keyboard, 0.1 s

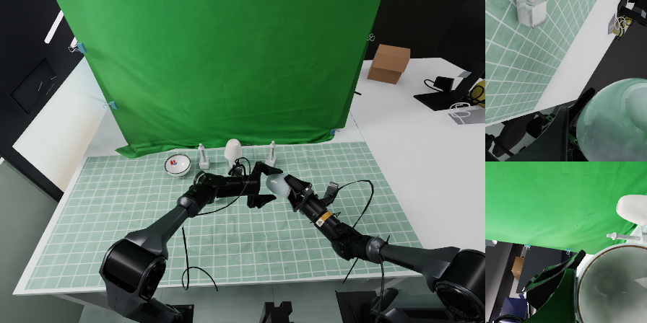R 130 617 408, -60 -3 80, 8 99 10, 73. L 86 619 416, 87 39 30, 20 -84 51, 83. Camera 855, -2 77 63, 100 2 0

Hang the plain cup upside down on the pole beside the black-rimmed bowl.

R> x7 L> x10
